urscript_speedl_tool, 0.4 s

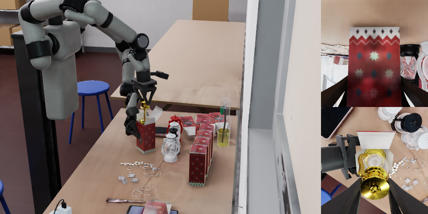R -61 628 1650, 7 100 2, 55 -2 -84, 37. L -67 782 1654, 44 54 -72, 85 2 53, 58. Camera 850, 0 37 93, 100 0 0

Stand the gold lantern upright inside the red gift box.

speedl(in_tool([0.000, -0.002, 0.041, 0.00, 0.00, 0.00]), a=5) # right
rq_move(180) # right
speedl(in_tool([0.000, 0.000, 0.000, 0.00, 0.00, 0.00]), a=5) # left
rq_move(104) # left
